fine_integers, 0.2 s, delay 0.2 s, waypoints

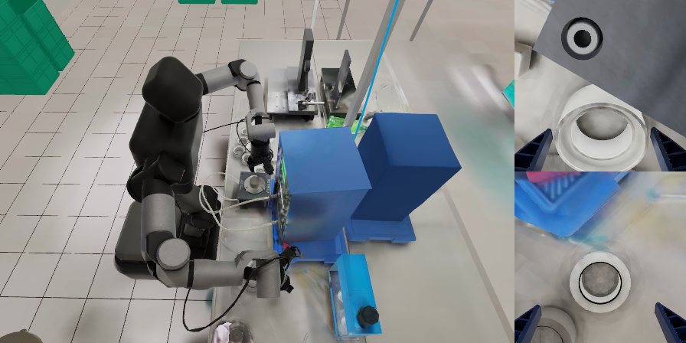R 389 -430 108, 17 22 -96, 76 -65 -1, 89. L 320 115 38, 0 0 -100, -86 -50 0, 76. Camera 320 -664 1143, -1 57 -82, 100 2 0
38854,-43042,10796,-27157,-12590,-3745,8896,32042,11526,3765,-27185,15657,18,7596

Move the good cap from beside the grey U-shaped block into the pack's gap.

37880,-44658,16396,-27202,-12658,-3829,8968,32113,11517,3471,-27186,15670,45,3500
